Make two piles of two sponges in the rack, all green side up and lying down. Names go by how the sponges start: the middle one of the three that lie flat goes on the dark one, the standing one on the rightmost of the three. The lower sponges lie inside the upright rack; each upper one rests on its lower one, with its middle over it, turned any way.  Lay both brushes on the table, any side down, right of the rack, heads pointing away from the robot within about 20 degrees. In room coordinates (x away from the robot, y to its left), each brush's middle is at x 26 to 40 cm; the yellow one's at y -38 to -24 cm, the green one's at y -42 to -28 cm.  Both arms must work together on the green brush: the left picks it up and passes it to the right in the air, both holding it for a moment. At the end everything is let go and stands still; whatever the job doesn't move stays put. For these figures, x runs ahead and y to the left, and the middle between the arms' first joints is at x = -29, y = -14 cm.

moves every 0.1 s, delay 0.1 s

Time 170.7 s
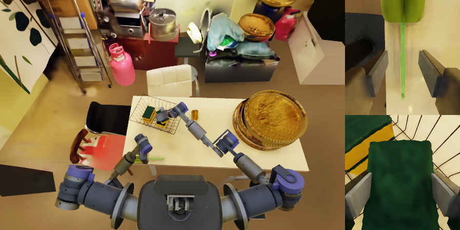C559 R477834447471582549587500550055e566772352 L454843363501600500495500600037e405810310

R500516499 L499519499
R500507500500499499530 L499510500500500500463
R500501500500499500530 L500502501500500500463
R502493495500500500515 L500501500500500500482
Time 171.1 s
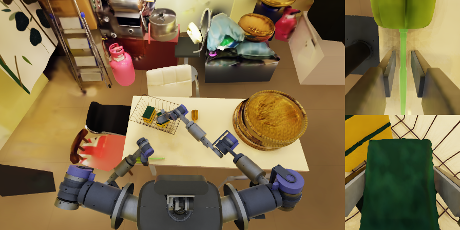C559 R477838447472582549586500550084e567774350 L454848362500600500495500600005e402810307

R505486491
R511479484498500502500
R516472480497501505500
R529475474491503514500 L500492500
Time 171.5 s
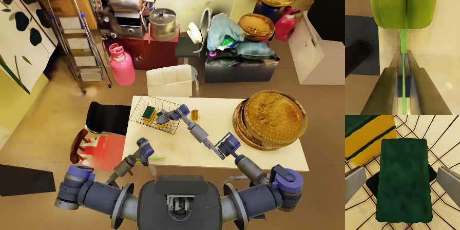C559 R481829440469582548586503550084e574781348 L454848362500600500495500600002e402810308

R540479468485504522500 L500484500
R547480466483505526500 L501474501500501499499
R549485463481505528500e544539462 L504467503501502499499
R550482463480505529471e538534457 L515465515504510496499
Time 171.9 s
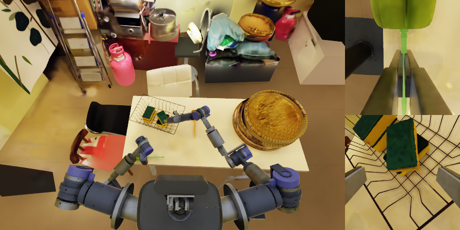C559 R498819425441574531579547538084e592796337 L453838363500600501496499600002e404809312

R550481463480505529471 L525464525507517493499
R547482465481505528488 L533473534510523491499
R545485466482505526500 L540483541513527489499
R538487470484504522500 L541487541513528488499
